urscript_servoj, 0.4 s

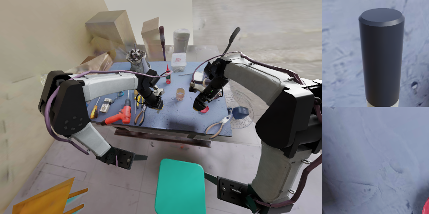R joints 23 130 111 -79 -23 -43, 355 -90 88, -26 32 -91, 85 -37 -38, 76. L joints -21 108 72 -51 20 -15, 308 132 63, -6 -35 -94, -11 -93 35, 15. Camera 60 -2 568, 45 21 -87, 23 -97 -12
servoj([0.4015, 2.2733, 1.9455, -1.3720, -0.4078, -0.7470]) # right
rq_move(49) # right
servoj([-0.3590, 1.8791, 1.2637, -0.8835, 0.3499, -0.2549]) # left
rq_move(216) # left

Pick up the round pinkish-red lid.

servoj([0.4127, 2.1689, 1.7879, -1.2151, -0.0763, -0.7877]) # right
rq_move(45) # right
servoj([-0.3988, 2.0302, 1.4306, -1.0660, 0.0973, -0.2426]) # left
rq_move(255) # left
